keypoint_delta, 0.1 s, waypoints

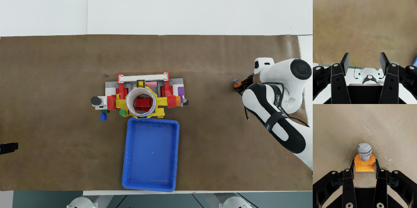R 420 842 190, -7 100 7, 69 0 72, 40. L -482 550 -75, -1 100 0, 100 1 9, 58. Camera 858, 0 99 12, 100 0 0

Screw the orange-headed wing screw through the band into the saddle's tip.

R501501500526499529470499472 L500500500504500502495500501
